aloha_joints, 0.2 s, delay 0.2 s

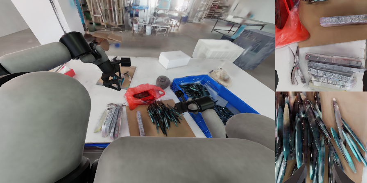R joints 20 37 6 -143 11 80 -21, 439 -238 126, 46 14 -88, 35 -93 4, 28. L joints -28 77 -13 -145 24 51 -70, 429 149 356, 4 -42 -91, -100 -10 0, 89. Torso joints 689. Base. Camera 65 62 676, 69 -2 -72, 1 -100 4
[-0.497, 1.351, -0.230, -2.530, 0.412, 0.883, -1.222, 0.99, 0.346, 0.647, 0.108, -2.496, 0.184, 1.396, -0.364, 0.31, 0.689, 0.000, 0.000, 0.000]

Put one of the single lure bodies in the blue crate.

[-0.497, 1.351, -0.230, -2.530, 0.412, 0.883, -1.222, 1.00, 0.314, 0.538, -0.099, -2.386, 0.245, 1.327, -0.138, 0.32, 0.689, 0.000, 0.000, 0.000]
